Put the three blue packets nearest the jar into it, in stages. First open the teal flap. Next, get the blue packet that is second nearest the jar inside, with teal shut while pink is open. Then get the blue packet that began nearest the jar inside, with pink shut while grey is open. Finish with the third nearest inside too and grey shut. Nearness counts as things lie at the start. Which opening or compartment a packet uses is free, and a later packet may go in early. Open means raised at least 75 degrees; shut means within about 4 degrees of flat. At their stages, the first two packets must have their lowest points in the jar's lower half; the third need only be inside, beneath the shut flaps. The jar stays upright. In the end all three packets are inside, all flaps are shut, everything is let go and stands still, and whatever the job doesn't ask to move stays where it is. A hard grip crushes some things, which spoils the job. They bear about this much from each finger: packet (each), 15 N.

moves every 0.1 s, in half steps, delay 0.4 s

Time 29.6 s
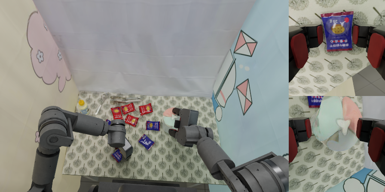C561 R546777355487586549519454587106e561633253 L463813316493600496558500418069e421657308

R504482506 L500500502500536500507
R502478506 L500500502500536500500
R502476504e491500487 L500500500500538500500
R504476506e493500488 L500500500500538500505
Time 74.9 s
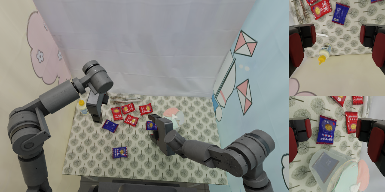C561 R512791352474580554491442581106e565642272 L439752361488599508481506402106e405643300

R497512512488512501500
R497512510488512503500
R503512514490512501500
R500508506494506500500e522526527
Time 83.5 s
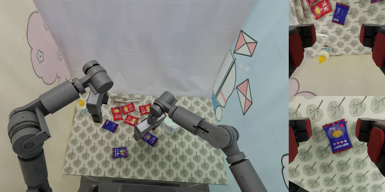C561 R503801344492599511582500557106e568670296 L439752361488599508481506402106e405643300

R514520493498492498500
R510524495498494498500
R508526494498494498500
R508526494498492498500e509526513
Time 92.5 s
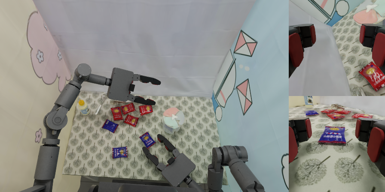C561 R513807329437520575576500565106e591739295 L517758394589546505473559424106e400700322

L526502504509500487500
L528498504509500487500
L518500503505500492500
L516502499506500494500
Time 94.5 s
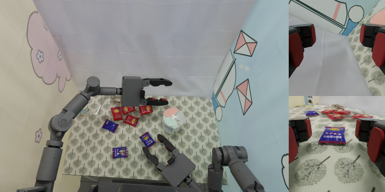C561 R513807329437520575576500565106e591739295 L535758396596526514486581443106e401709321

L504502500504498508500
L502500506504498508500
L504502504504498508500
L504500504505498510500
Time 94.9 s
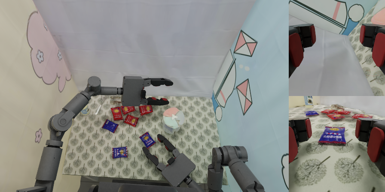C561 R513807329437520575576500565106e591739295 L537759396595527514485582445106e401707321

L504500502505500510500
hold
L500502500502498508500
L500504500503498514500
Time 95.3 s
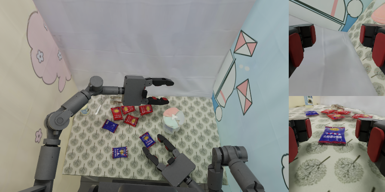C561 R513807329437520575576500565106e591739295 L537759396593532516480583448106e400700322

L500500504503498516500
L500500502502498508500
hold
hold
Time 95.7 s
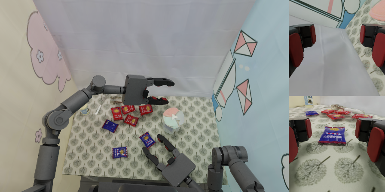C561 R513807329437520575576500565106e591739295 L537760396590539518475583450106e401694322

hold
hold
L504512498
L506524496
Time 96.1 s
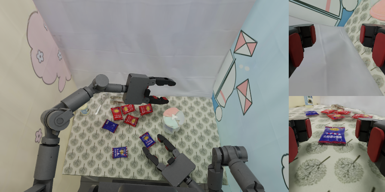C561 R513807329437520575576500565106e591739295 L538758396589542519471582451106e403688321

L504528496
L504528496
L506528496
L505524492
L505520488
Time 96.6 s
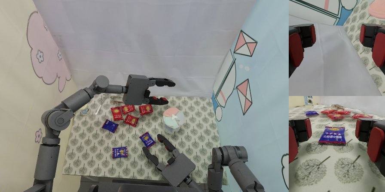C561 R513807329437520575576500565106e591739295 L538762396588543520471582451106e403690321

L507510486
L509502483
L507498484
L507496486
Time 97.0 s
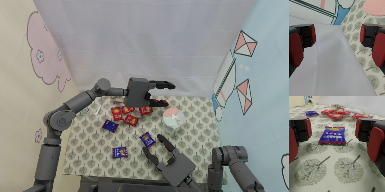C561 R513807329437520575576500565106e591739295 L539767395588543520471582451106e404693322

L505494490
L505496492
L504492494
L502488494
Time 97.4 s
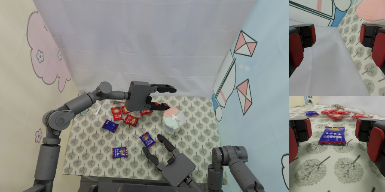C561 R513807329437520575576500565106e591739295 L541770391588543519470582451106e403692322

L504484494
L504482494
L503478492
L505478488
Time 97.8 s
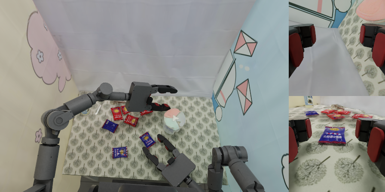C561 R513807329437520575576500565106e591739295 L542769389588543519470582451106e402690321

L509480483
L509482483
L509484481
L509488481
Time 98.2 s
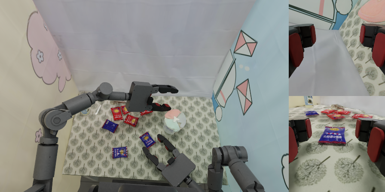C561 R513807329437520575576500565106e591739295 L542765387588543519470582451106e402686321

L511490479
L509490481
L509490481
L511492479
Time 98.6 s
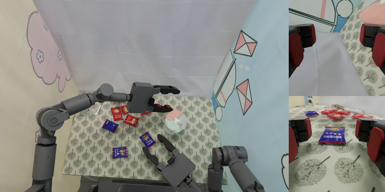C561 R513807329437520575576500565106e591739295 L544761383588543519470582451106e401681320

L502486500
L491478519
L486456529
L484436535
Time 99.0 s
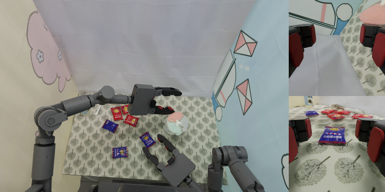C561 R513807329437520575576500565106e591739295 L546760379588543519471582451106e401678319

L491456521
L498488504e494502500
Le492508502
hold
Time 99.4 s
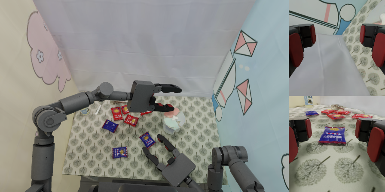C561 R513807329437520575576500565106e591739295 L545752383588543520471582450106e401675319

hold
hold
hold
hold
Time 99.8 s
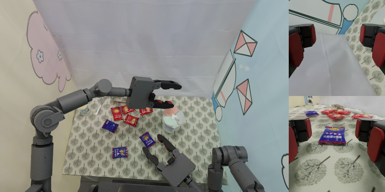C561 R513807329437520575576500565106e591739295 L544749384588543519471582451106e401674318

L497508510
L493516518
L491520519
L491520519
L491520519500502500500
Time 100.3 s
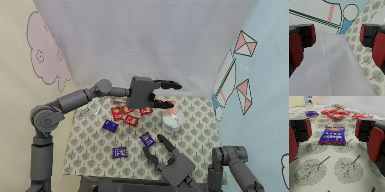C561 R513807329437520575576500565106e591739295 L544748385588543519471582451106e401674318

L491520521
L495512512
L497514510
L493516516
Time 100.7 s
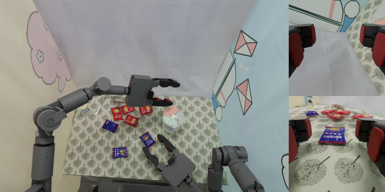C561 R513807329437520575576500565106e591739295 L542751389589542520472582451106e401679319

L493518518498502500500
L491522519
L493522516
L493520520
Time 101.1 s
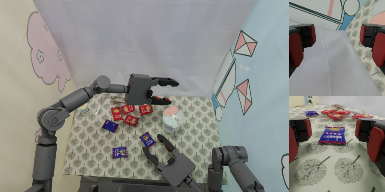C561 R513807329437520575576500565106e591739295 L541754393589542519471583451106e402684321

L497514510
L500518496
L503524490
L503526490
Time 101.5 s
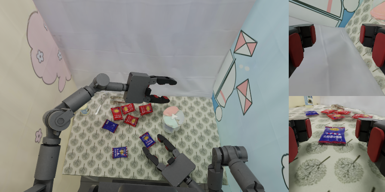C561 R513807329437520575576500565106e591739295 L539757398589542519471582451106e404690321

L502516494
L504512494
L505516490
L507512486
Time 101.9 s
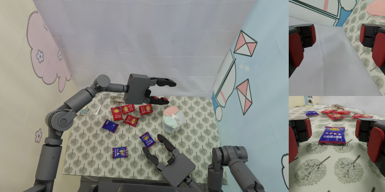C561 R513807329437520575576500565106e591739295 L539762397589543518470582451106e405693321

L507504484
L507498484
L507496484
L505496488
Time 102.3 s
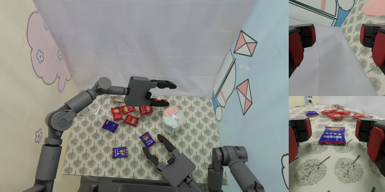C561 R513807329437520575576500565106e591739295 L540766395588543518470582451106e405694322

L505496490
L504492494
L504488494
L503484490
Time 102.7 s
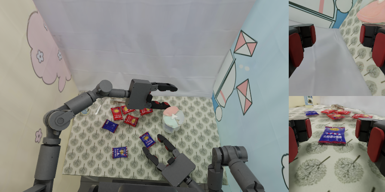C561 R513807329437520575576500565106e591739295 L542767391588543518470581450106e403692322

L505480488
L507480484
L509482481
L509484479
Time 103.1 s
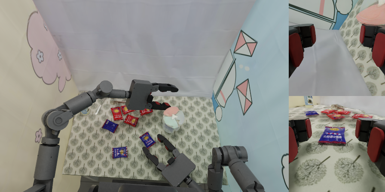C561 R513807329437520575576500565106e591739295 L542765389588543518470582451106e403689321

L509486481
L509490483
L509490483
L509492479
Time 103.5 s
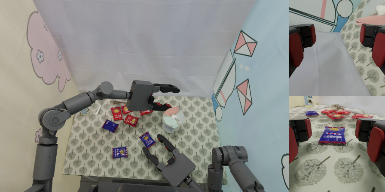C561 R513807329437520575576500565106e591739295 L544761385588543518470582451106e402684321

L511492477
L502484500
L491478521
L486456529
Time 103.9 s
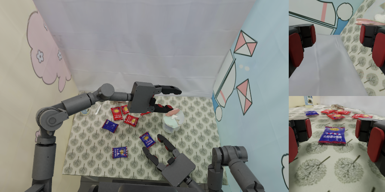C561 R513807329437520575576500565106e591739295 L546759381588543518470582451106e401681320

L484436531
L493458518
L498490504
hold
